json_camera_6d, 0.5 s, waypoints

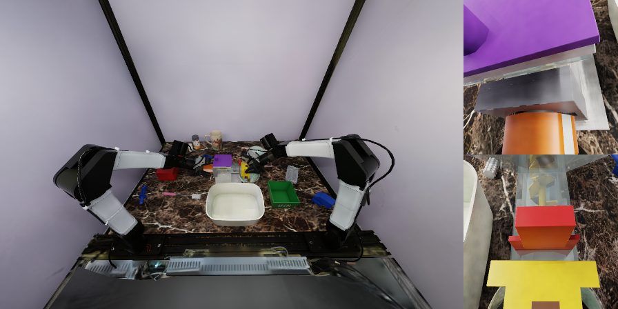R 84 79 718, -76 48 44, 3 -65 76, 42. L -132 79 722, 78 26 57, 1 90 -43, 48. Camera 643, 0 -76 -65
{"right": {"position": [0.084, 0.079, 0.718], "rotation": [-0.648, -0.594, -0.477, 0.034, -0.648, 0.760], "gripper": 0.042}, "left": {"position": [-0.132, 0.079, 0.722], "rotation": [0.625, -0.338, -0.703, 0.009, 0.904, -0.427], "gripper": 0.048}}

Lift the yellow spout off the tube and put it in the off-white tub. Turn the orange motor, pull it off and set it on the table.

{"right": {"position": [0.084, 0.079, 0.718], "rotation": [-0.648, -0.594, -0.477, 0.034, -0.648, 0.761], "gripper": 0.031}, "left": {"position": [-0.130, 0.075, 0.727], "rotation": [0.632, -0.061, -0.772, 0.008, 0.997, -0.073], "gripper": 0.037}}
